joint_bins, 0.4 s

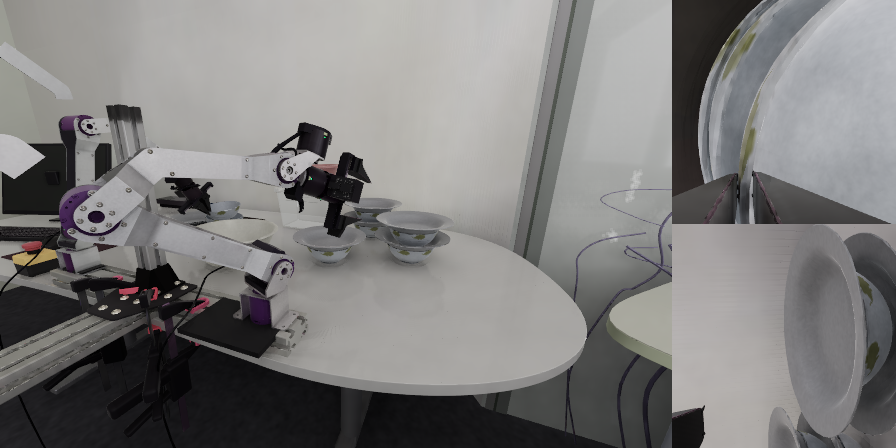R joints -25 31 25 -13 1 90, 242 -405 231, 85 -40 -35, -32 14 -94, 89. L joints 0 101 64 -21 4 -84, 430 284 102, 54 -6 -84, 84 -9 54, 5. Camera -372 -583 348, 90 36 -27, 37 -93 0

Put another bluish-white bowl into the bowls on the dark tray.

128 128 128 128 128 128 255 128 132 122 138 128 128 0
